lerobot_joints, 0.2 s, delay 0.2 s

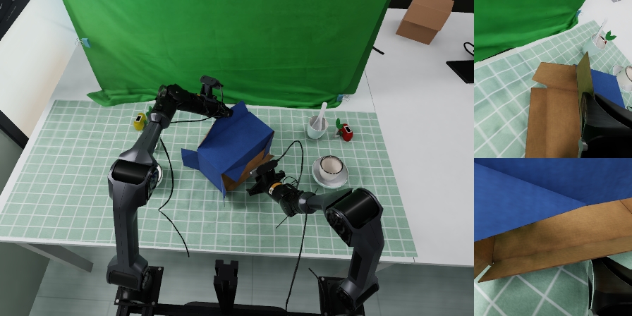R joints 37 112 -43 4 -30 -3, 368 -33 29, 67 47 -58, 57 -82 0, 0. L joints -9 122 -112 -49 58 40, 510 73 192, 34 -70 -63, -63 -67 40, 3. Camera -121 29 938, 52 1 -85, 6 -100 3
{"right_j1.pos": 36.6, "right_j2.pos": 112.2, "right_j3.pos": -42.7, "right_j4.pos": 3.8, "right_j5.pos": -29.6, "right_j6.pos": -3.3, "right_grip.pos": 0, "left_j1.pos": -8.9, "left_j2.pos": 121.8, "left_j3.pos": -111.9, "left_j4.pos": -49.3, "left_j5.pos": 58.4, "left_j6.pos": 40.5, "left_grip.pos": 3}

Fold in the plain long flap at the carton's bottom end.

{"right_j1.pos": 37.3, "right_j2.pos": 112.3, "right_j3.pos": -47.3, "right_j4.pos": 4.6, "right_j5.pos": -26.3, "right_j6.pos": -3.7, "right_grip.pos": 0, "left_j1.pos": -8.9, "left_j2.pos": 121.5, "left_j3.pos": -111.4, "left_j4.pos": -49.5, "left_j5.pos": 57.5, "left_j6.pos": 41.0, "left_grip.pos": 0}
